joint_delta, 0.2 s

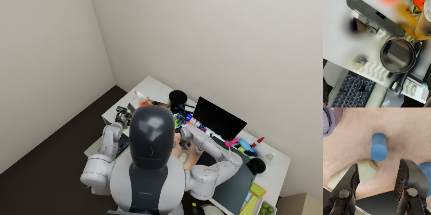R joints -35 -40 20 -102 -28 23 81, 352 -221 69, 0 0 -100, 47 -88 0, 47. L joints 88 -84 -92 -126 78 -7 -64, 459 241 231, 80 -12 -58, -16 -99 -2, 121. Camera -171 -49 1332, 57 3 -82, 9 -100 3

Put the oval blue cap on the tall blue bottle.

R495496497513499496489499
